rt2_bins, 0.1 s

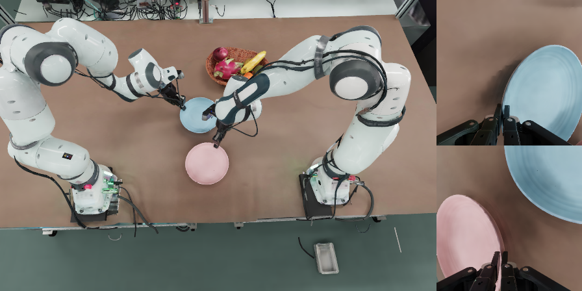R 134 -29 59, -42 26 -87, 74 -46 -49, 4. L 344 133 49, -21 -43 -88, -37 -80 48, 3. Camera -301 -8 1137, 37 -2 -93, -4 -100 1

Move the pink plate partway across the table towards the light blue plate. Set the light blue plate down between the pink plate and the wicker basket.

0 128 128 125 128 128 128 255 128 128 125 128 128 127 254
